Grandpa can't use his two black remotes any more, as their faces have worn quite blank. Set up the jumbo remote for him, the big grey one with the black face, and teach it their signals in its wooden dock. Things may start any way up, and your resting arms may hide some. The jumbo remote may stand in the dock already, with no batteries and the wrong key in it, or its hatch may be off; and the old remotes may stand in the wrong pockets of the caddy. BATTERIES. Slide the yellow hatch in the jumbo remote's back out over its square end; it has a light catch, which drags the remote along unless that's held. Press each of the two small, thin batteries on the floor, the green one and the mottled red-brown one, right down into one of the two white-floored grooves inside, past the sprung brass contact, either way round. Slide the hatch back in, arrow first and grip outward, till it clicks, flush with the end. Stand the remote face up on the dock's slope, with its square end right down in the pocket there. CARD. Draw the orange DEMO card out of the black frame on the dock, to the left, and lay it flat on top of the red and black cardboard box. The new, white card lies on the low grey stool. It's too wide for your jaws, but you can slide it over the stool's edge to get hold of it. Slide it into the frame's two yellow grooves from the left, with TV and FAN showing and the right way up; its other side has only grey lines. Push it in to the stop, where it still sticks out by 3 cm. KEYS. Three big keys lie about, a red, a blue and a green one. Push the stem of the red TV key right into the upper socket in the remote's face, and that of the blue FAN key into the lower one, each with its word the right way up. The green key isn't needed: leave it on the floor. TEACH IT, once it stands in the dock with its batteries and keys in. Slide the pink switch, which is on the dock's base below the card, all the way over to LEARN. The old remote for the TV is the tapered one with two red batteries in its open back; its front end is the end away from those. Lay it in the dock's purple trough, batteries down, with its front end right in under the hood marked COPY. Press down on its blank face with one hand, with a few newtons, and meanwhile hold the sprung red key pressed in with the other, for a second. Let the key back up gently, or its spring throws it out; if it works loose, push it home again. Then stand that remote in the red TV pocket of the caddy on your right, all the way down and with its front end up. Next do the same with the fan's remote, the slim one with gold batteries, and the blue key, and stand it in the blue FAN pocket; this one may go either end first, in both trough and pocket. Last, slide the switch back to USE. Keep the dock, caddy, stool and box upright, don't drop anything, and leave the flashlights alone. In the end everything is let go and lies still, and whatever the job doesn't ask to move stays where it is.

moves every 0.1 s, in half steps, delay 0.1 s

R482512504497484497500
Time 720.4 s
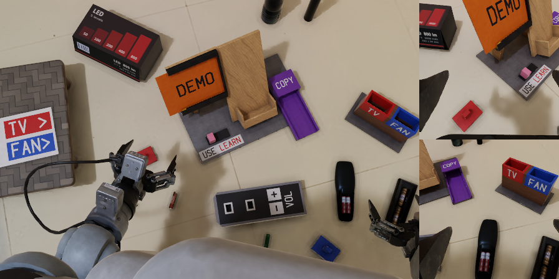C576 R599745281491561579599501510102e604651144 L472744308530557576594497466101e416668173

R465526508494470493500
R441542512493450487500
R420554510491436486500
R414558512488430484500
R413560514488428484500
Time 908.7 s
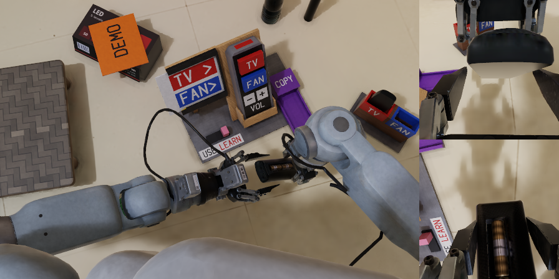C576 R548764297490599498531501405051e610686228 L540750295590535527529500404068e396680248

L503506503500500502460
L502504500500500500460
L500502500500500500460
L499502502500500500460
L497502503500500500460
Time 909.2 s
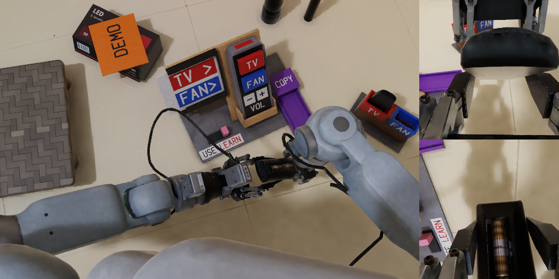C576 R549764297490599498531501405051e610685228 L541750295590535527528500404050e397682249

L497502503500498502460
L499502502
hold
hold
hold
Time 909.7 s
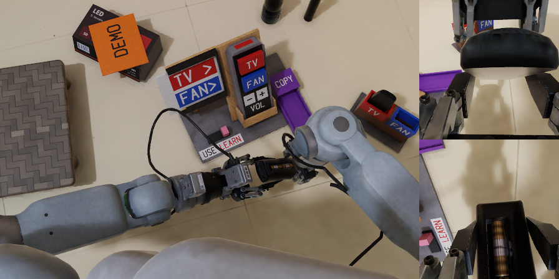C576 R549764297490599498531501405051e610685228 L541750295590535527529501404050e397682249

hold
hold
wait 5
R500500498500500500514
R500500498500500500511
R500502498500500500509
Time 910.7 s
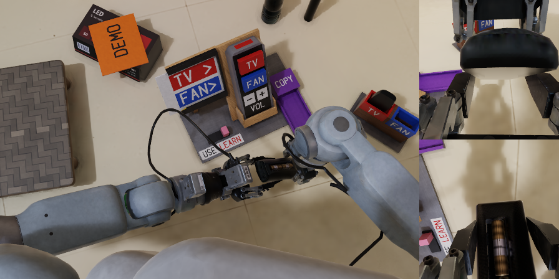C576 R548764297490599498531501405055e610685228 L541751295589536528529501404049e397682249

L501496498
L503494497
L503494497
L503496497
R505476505 L503496497
R510452508501498498500 L501498498
R507436504503496495500e555436549 L484498502491492498490
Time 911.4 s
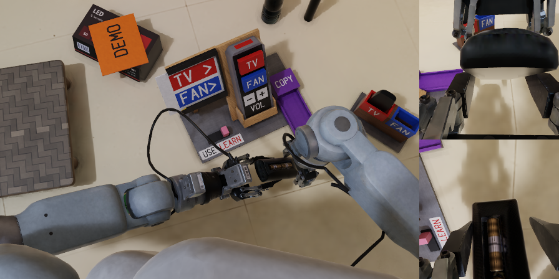C576 R549762297490599497531500405061e612684229 L541751295589536527529501404049e397681248

R503432497503494495500e555428551 L466498504481482496490
R526458514522476479500 L444498507466468494490
R551484535538462462500 L432496510455456490490
R545500524540456460500e526462514 L425496511451452491490
R542506523542454459500e525466509 L423496512451450491490
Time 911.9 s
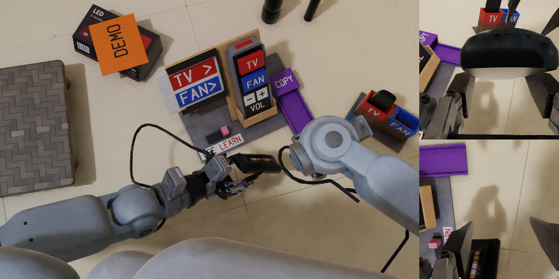C576 R557752302509598516548510413061e622671236 L528751299582541541554473420049e391677242

R535508517540450460500 L424494516451450491490
R523510509537450465500 L427492513450450489490
R512508506537448467505 L431490514450450489490e481476453
R507512496535446467505 L433492514450452489490e485480454
R496514491532442470505e521492448 L442490516450450489490
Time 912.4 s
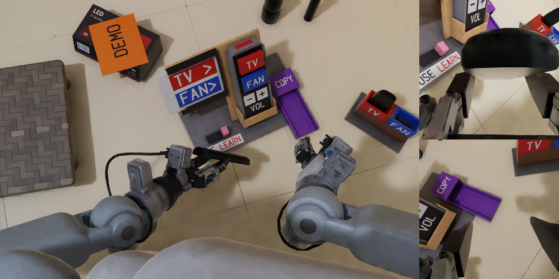C576 R564751310522576561585515450063e627666234 L507751303563558552576440475049e385670232

R494514491532442470500e522490446 L446490517452450489490
R487514487529440473500 L470488511452450487490
R480514486527438473500 L483492508450450489490
R474510487525436474500 L511490502450450487490
R466506487523436476500 L525492502452450489490
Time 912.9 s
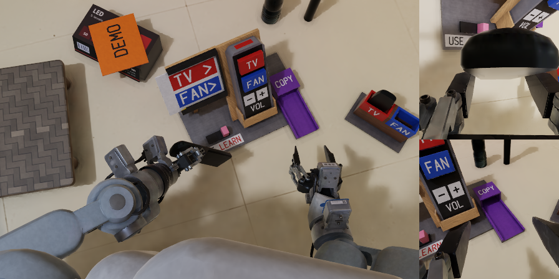C576 R557751309494550587600499508066e632661224 L497751304545577544566438542049e388673225

R457504483521434477500e517474484 L540492497453452491490
R448504479519432475500e513476487 L546496493453454491490e602584499
R443506476515434476500 L540496497465466492490e584562501
R435502476513434476500 L526500498476474495490
R432502473511434477500 L512502499489486498490
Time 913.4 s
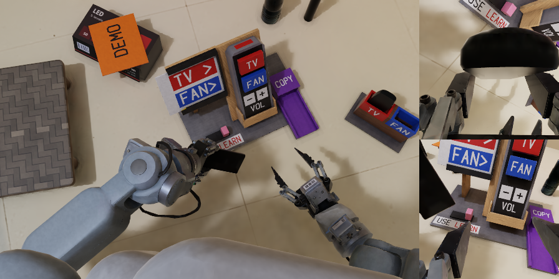C576 R540752302449541576573475563066e636655223 L505751301537589526537460584049e408691224

R434504470511436477500 L506500501
R450504479509452484500e498494519
R464502486504468489500e498498511
R485502497503486493500 Le492496510
R495496505 Le492496510
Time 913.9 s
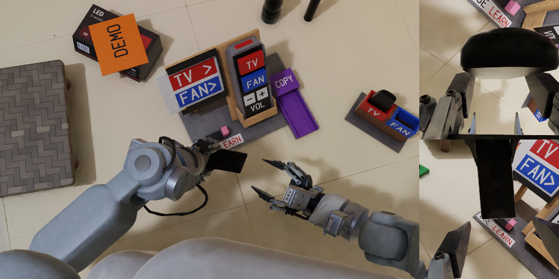C576 R527754293427546550535462586066e637651228 L507751301536590525533462586049e411693224

R499496506
R499496506
R499498504
R499498504
R499498504
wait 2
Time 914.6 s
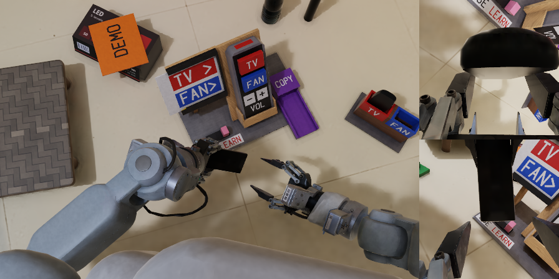C576 R526754294427546550534461586066e636652229 L507751301536590525534462586049e410692225

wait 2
R482510510
R463520519500502500500
R458524522
R465526518498502499500
R474524519
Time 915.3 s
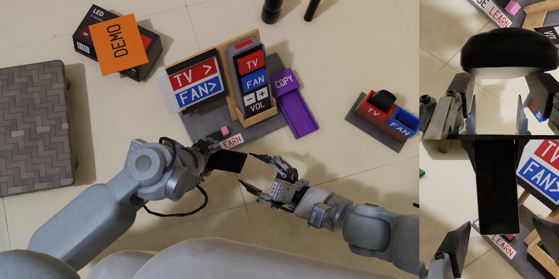C576 R519757298427546550534461585066e633657234 L507751301536590525534462586049e410692225

R475520516
R486516509
R493510506e493514496
R500506502500502498460e498508492
R502504500500502500460
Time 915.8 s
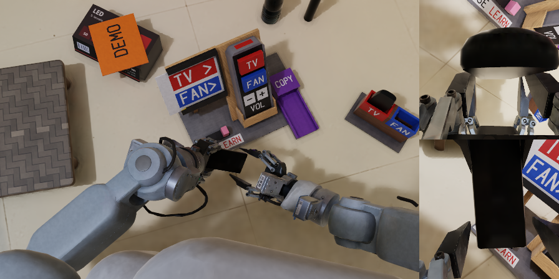C576 R515760302428547551535461585061e629661237 L507751301536590525534462586049e410692225

R499502496500500500460
R500502498500500500460
R500502498500500500460
R500502498500500500460
hold
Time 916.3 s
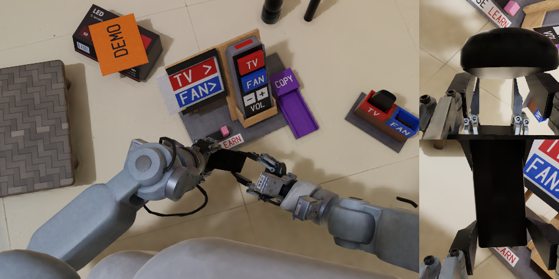C576 R515760302428547551535461585051e629661236 L507751301536590526534462586049e410692225

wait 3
L500500500500500500514
L500500500500500500511
L500500500500500500509
hold
hold
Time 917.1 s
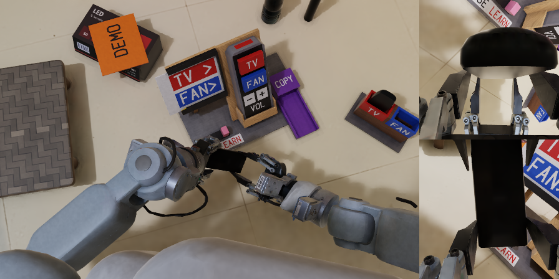C576 R515761301428547551535461585051e629661236 L507751301536590525534462586059e409692225

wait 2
L493476496
L484454491
R514504474494506499490 L477436489504502499500
R529510450487512497490 L472432484
R556524421478520493490 L453430503512500507489
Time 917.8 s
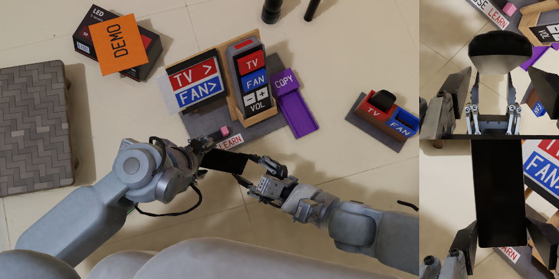C576 R517761299430549552537463585051e630660234 L503742299536590526534462586059e406690225

R570528412473526492490 L436428525522498515489
R586536420469532489490 L453444562532498521475
R596538436464538486490e523472433 L476464590539500526481
R606542488459544483490e516480453 L522494602536506524476
R612548529455550484490 L553522603532510523484
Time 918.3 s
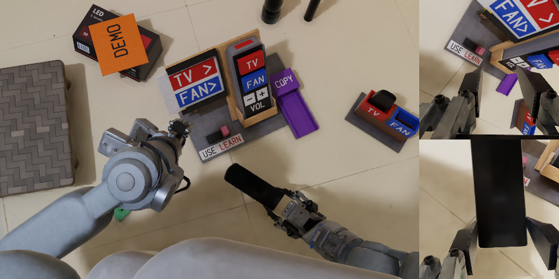C576 R540772281453572551559482579051e636655221 L492729314520585549542447574032e402687232

R598538584463544484490 L572542596530512522480e592556542
R587536607468538485490 L578550589530514522487e591548528
R572528631474534487490 L587564564530518522484
R567526636477530489490e466536567 L592570552534520523491
R557522630479524490490e462534573 L593572528534522521500
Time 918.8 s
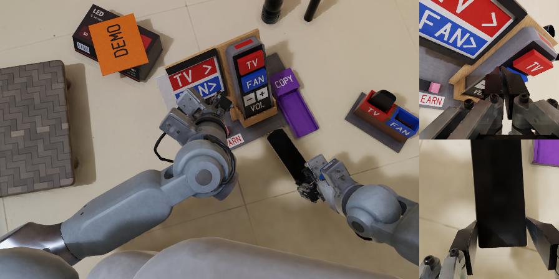C576 R561784300480592534583498555051e634657228 L510739338512568572560437549001e421698242

R555520623479524490490 L589568512533522519500e560520494
R544514590484518491490 L564552503526516514500e548516487
R532506566490512494490 L544542494514510509500
R519506530495506497490e490488537 L518522498508504506500
R510500516e499484523 L506508499
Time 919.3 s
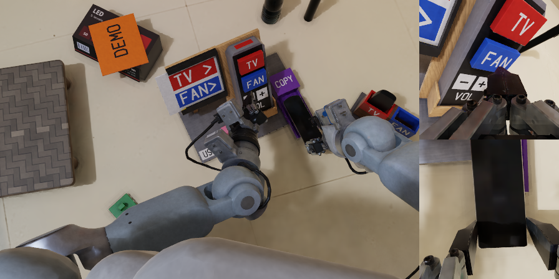C576 R570788321489597522591501542051e625663243 L527750341516551584573437525000e433702242

R509498504
R505498503
R503498503
R503498505
R503498503
hold
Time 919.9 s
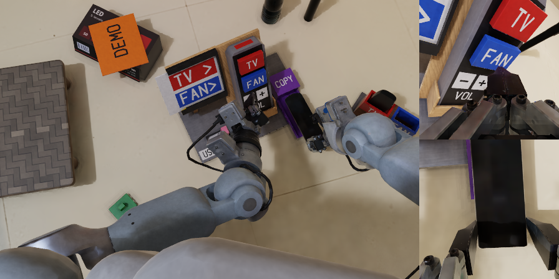C576 R571788322490597522591500542051e625662246 L528751341515551585574437524000e434702242

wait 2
R497518507
R494538512499500502490
R486532526
R484518539e468496557
R477506553e466486565
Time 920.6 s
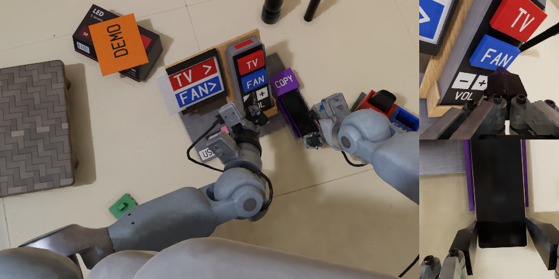C576 R568793326488597521591502542051e621664250 L528751341515551585574437524000e434702242

R482500556
R487502542498500499490
R490504529
R495504522e483484533
R497504513e487478532
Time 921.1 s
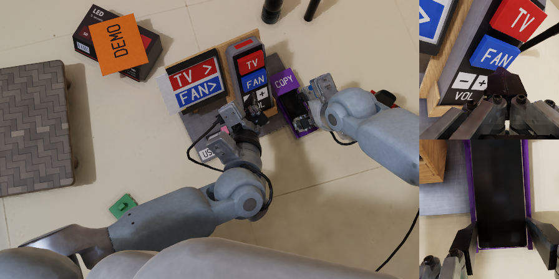C576 R564794336488597520591503541051e614663261 L528751341515551585574437524000e434702242

R502502508
hold
hold
hold
R499500502502500500514
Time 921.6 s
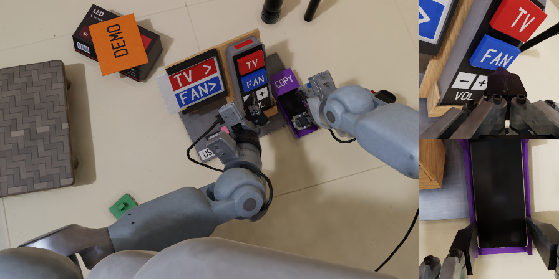C576 R564794337489597520591502542051e612660265 L528751341515551585574437524000e434702242

R499500502502500500511
R498500500500500502509
R499500496
hold
hold
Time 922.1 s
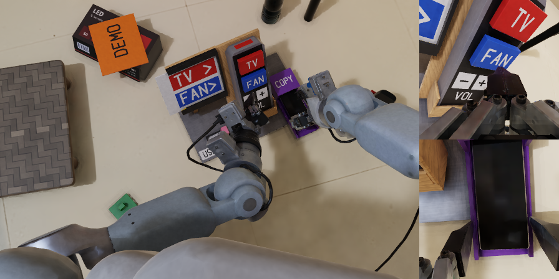C576 R563794338488597520591503542060e612660265 L528751341515551585574437524000e434702242

hold
R500482500 L504510516
R500464500 L509520531
R495472514502500500466 L511524540
R487490522500500500466e484478530 L511526540
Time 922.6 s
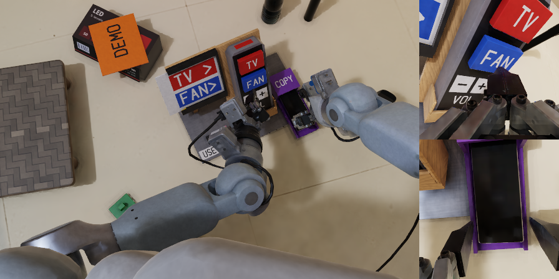C576 R564790338489597521591502541056e614658265 L529753344516551585574437524000e435702244

R487508513500500500472e478482536 L507520529
R500514510501498498489 L503512520
R506520499 L501508512
R500520500 L500506510
R498514499e488492517 L498506509
